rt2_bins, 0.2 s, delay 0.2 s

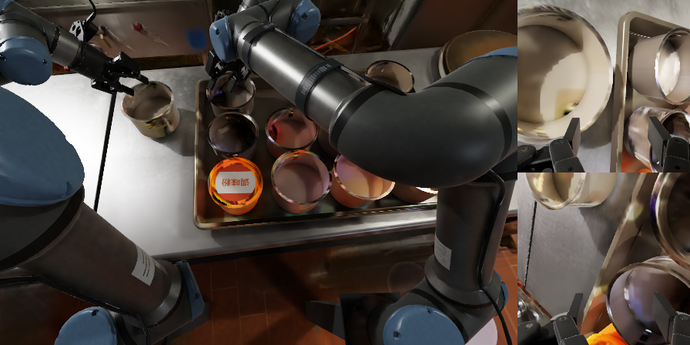R 616 102 220, -29 49 -82, 41 -72 -57, 62. L 628 343 214, 22 -50 -84, 13 -83 54, 61. Camera 78 -4 766, 44 0 -90, -1 -100 0

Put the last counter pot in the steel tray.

0 128 128 128 128 128 128 77 135 150 123 127 124 116 76
